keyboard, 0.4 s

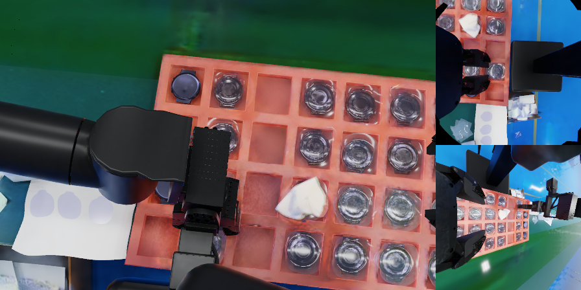R 270 764 124, -63 77 6, 10 0 99, 73. L -15 893 80, -1 99 -15, -99 1 12, 21. Camera 906, 0 98 22, 100 0 0

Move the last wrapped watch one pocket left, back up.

R> x1 L> r15 w1 z54
